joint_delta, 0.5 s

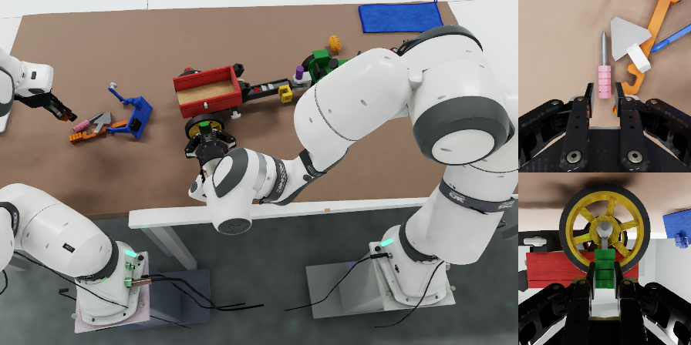R joints 53 17 25 -129 -103 114 -38, 303 130 104, 92 22 -33, -23 97 1, 22. L joints -40 -35 58 -156 25 140 50, 394 526 78, 17 -18 -97, -75 -67 0, 26. Camera -235 17 914, 44 -3 -90, -6 -100 0

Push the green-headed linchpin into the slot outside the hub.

R502522497508491493509478 L500500500500500500500501
